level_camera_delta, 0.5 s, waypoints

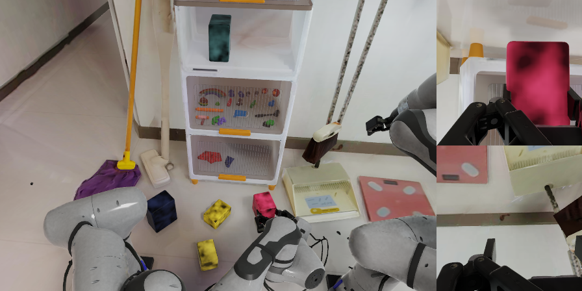R 533 594 728, 4 87 50, -100 0 8, 89. L 185 911 656, -24 36 90, -97 2 -26, 60. Camera 1002, 0 66 75, 100 -1 0

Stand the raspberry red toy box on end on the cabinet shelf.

R500500500500500500501 L472273518498517501460
